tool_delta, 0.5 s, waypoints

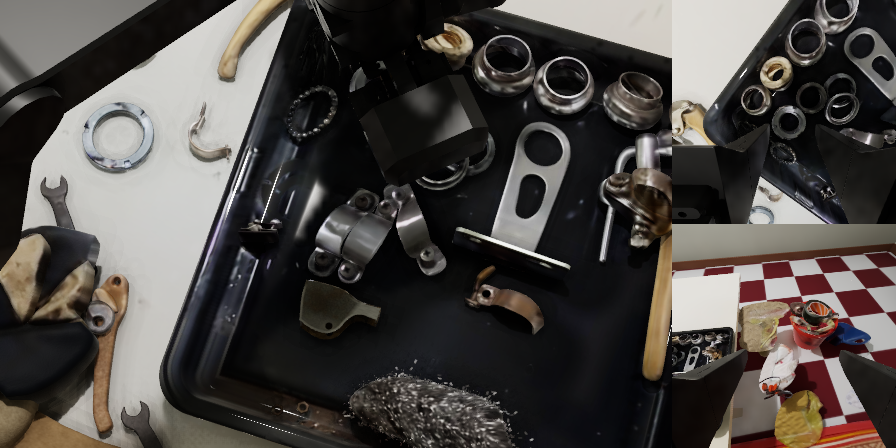R 365 474 47, 33 62 71, 90 0 -43, 85. L 29 704 332, 12 99 5, 38 0 -92, 42. Camera 749, 0 95 31, 100 0 0

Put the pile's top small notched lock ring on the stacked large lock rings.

R500500500 L496498520500500502501
